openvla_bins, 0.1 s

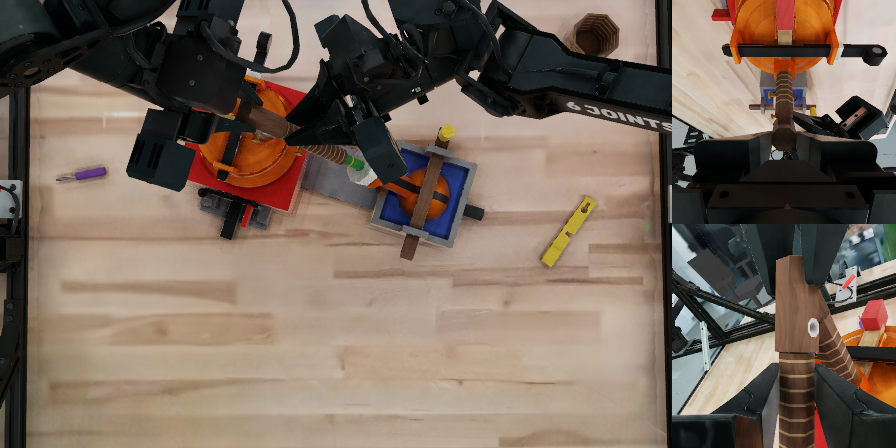R -42 -96 662, -88 42 21, -26 -81 53, 18. L -86 -107 622, 62 22 75, 29 -96 4, 22. Camera 865, -1 -4 -100

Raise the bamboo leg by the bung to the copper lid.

128 128 128 128 128 128 0 128 128 128 128 128 128 103
